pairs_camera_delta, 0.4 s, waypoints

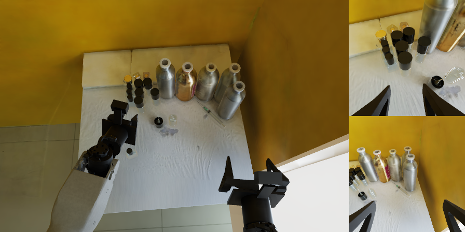R 172 109 577, 5 -74 67, 100 7 0, 89. L -143 1 795, 21 -53 82, 97 24 -9, 42. Base. Camera 889, 0 -35 -94

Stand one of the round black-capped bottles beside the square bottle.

R: grip=-1 | L: position x=+2 y=-15 z=+25 rotation rx=-0.6 ry=-0.5 rz=+0.0 grip=+1
